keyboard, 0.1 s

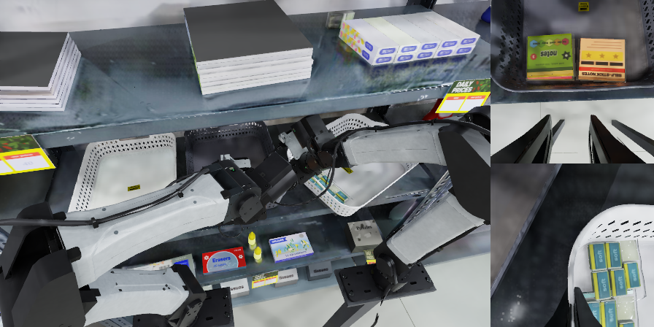R 149 604 523, -16 83 54, 80 -21 56, 3. L -20 537 352, -11 83 55, 99 2 16, 34. Camera 662, 0 74 67, 100 0 0

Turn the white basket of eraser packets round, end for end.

R> d2 r1 s8 k1 q4 l1 x3
